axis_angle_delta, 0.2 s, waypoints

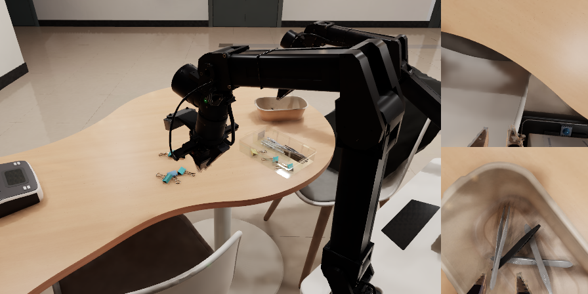R 562 -174 82, 31 27 -91, 24 -95 -20, 21. L 352 345 140, 25 2 -97, 5 -100 -1, 14. Camera -119 709 565, 63 -56 -53, -66 -75 0

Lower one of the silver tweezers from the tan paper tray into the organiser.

right position: -0.4 0.0 0.0; rotation: 0.31 0.86 0.41 0.8; gripper: 2.0
left position: 0.1 -0.2 0.1; rotation: -0.56 -0.68 -0.48 0.5; gripper: 1.4
